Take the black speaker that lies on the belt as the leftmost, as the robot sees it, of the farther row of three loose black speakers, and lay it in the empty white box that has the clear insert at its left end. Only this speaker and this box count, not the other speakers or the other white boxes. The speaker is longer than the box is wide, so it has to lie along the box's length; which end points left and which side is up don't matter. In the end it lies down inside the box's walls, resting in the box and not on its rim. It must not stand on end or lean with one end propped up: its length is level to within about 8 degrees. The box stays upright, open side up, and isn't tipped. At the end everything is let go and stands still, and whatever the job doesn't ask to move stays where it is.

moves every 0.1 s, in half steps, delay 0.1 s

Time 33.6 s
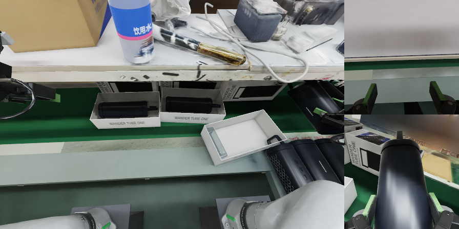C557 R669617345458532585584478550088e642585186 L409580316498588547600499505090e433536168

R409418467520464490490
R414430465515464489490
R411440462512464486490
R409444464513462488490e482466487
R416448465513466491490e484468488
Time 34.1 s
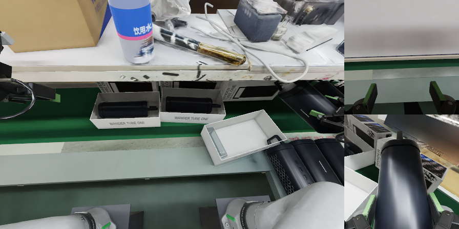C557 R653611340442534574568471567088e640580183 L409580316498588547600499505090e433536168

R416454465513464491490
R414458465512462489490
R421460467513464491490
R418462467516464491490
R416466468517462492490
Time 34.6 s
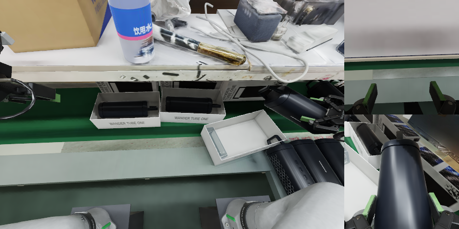C557 R637612334431541559549468581088e638574183 L409580316498588547600499505090e433536168

R423468470517464492490e497496497
R423474470517464492490e500498500
R421478470516462491490
R427478474516464491490
R423480476516462491490
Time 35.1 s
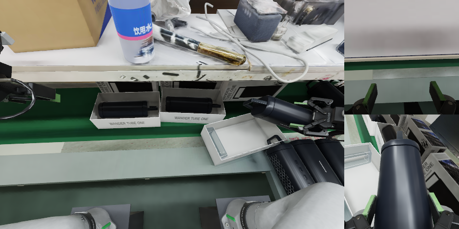C557 R623615328423545545531464588088e638571184 L409580316498588547600499505090e433536168

R422484477516460491490
R429482482516462494490
R430484483517462495490
R437482485517464495490
R444480486517466495490
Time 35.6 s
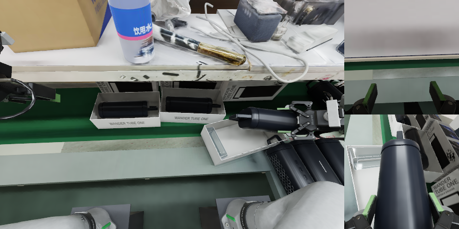C557 R607619322419552526506462593088e640569187 L409580316498588547600499505090e433536168

R461474493516474499490
R468472494517476501490
R473472497515480502490
R476472498515480502490
R477470499515482505490
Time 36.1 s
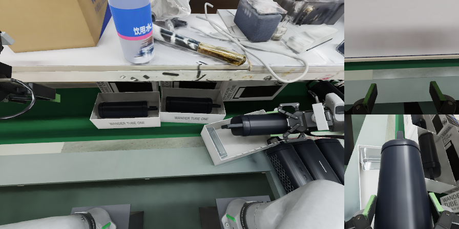C557 R601622320418555517493462592088e642568190 L409580316498588547600499505090e433536168

R479468501515484505490
R480466502515484505490
R482468501515484505490
R482468501515484505490
R484466504514486506490
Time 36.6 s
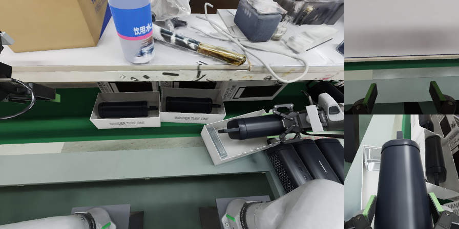C557 R597623318419557512486461591088e643567191 L409580316498588547600499505090e433536168

R488464505514488506490
R495462507512492508490
R498462507514492509490
R498460507514494509490
R498460507514494509490
R500460508514494509490
R500460508514494509490
R500460508514494509490
R500460508514494509490
R498460507514494509490
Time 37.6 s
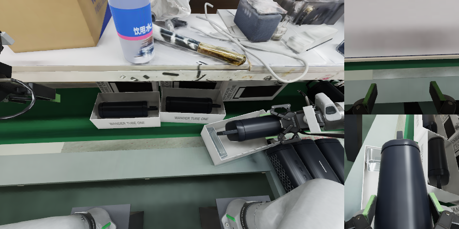C557 R596624318419558510483460590088e643567192 L409580316498588547600499505090e433536168

R498462507511494509490
R498466507509498510490
R498468507508498512490
R498470507507498513490
R498470507505498512490
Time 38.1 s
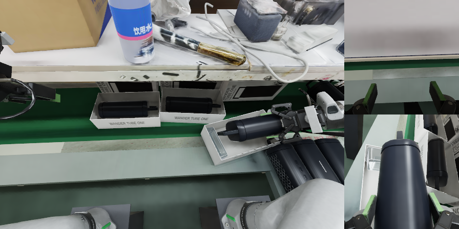C557 R596623318419558510481458589088e643567192 L409580316498588547600499505090e433536168

R498470507505500512490
R497472508505500512490
R495472507505500512490
R495472507505500512490
R495472507505500512490
R495472507505500512490
R495472507505500512490
R495472507505500512490
R497478506505498509490
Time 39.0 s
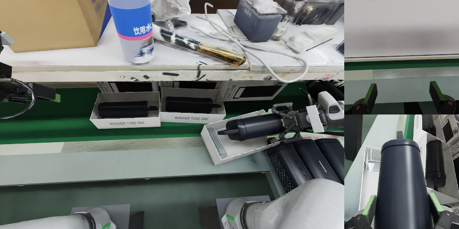C557 R596621318418556511482457588088e644569192 L409580316498588547600499505090e433536168

R498486504504498504490
R500492503
R499496501
hold
hold
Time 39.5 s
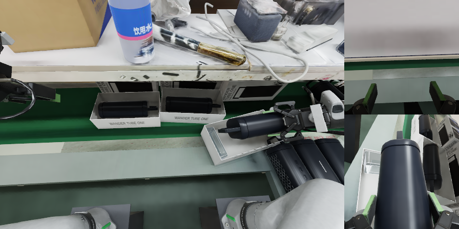C557 R596619319417554511483455588088e644571192 L409580316498588547600499505090e433536168

hold
R497494506496504501490
R497492508493510501490
R497516511486510499490
R498544513479510495490
R498574513479510495490
R501600513479508495490
R505588512483506494490
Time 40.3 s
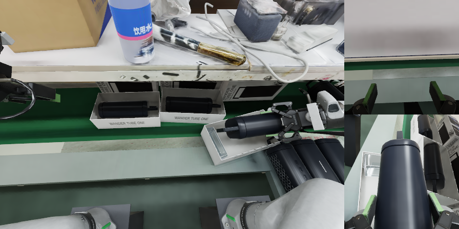C557 R594623319416553509486462591088e646570194 L409580316498588547600499505090e433536168

R508592512481504491490
R511590512481502491490
R514584512482502489490
R514580512478502488490
R512572510476502486490
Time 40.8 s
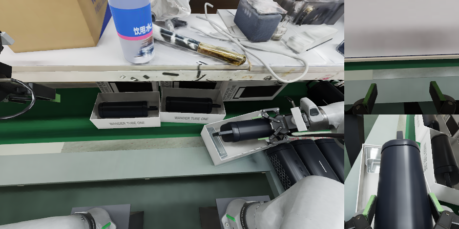C557 R593635320415552503486470594088e650569202 L409580316498588547600499505090e433536168

R514566509477502483490
R514558506481500485490e512478546
R515552505482500484490e510478543
R515548502482500484490
R516546499481500485490
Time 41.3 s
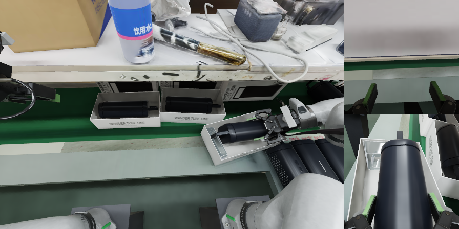C557 R593642323416554497484480597088e653569210 L409580316498588547600499505090e433536168

R516542496482500484490
R517540495482498484490
R519540494481498482490
R522536491482498484490
R522534488485498484490
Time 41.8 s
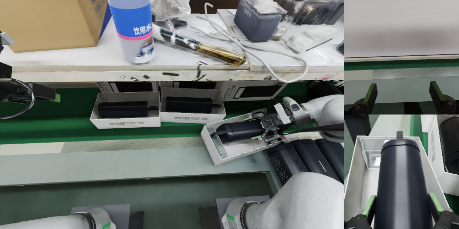C557 R592645324416554493483486598088e655568216 L409580316498588547600499505090e433536168

R522530485486498485490
R522526485489498485490
R522524482491500487490
R520522484493500487490
R520522484493500487490
